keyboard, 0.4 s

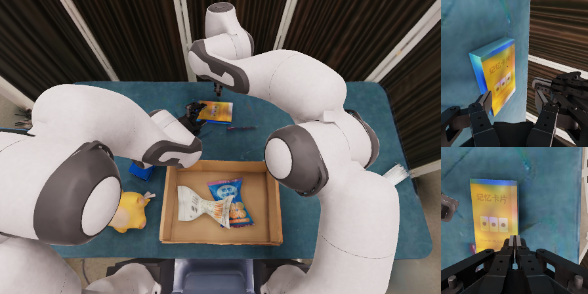R -5 787 530, -2 99 -15, 10 15 98, 1. L -65 796 436, 53 48 70, 6 -85 53, 59. Camera 874, 0 93 36, 100 0 0

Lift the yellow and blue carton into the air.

R> f34 s2 k1 x1 L> a1 r3 w3 x1
